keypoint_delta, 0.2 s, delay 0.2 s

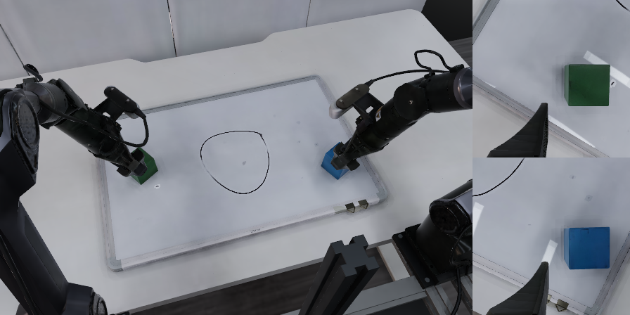R 241 670 503, -22 95 24, 74 0 67, 97. L -228 669 486, 24 94 23, 75 -3 -66, 97. Camera 774, 0 81 58, 100 0 0

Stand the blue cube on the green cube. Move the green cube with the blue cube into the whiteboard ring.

R488545514512500509485501488 L514545518486500508515499489
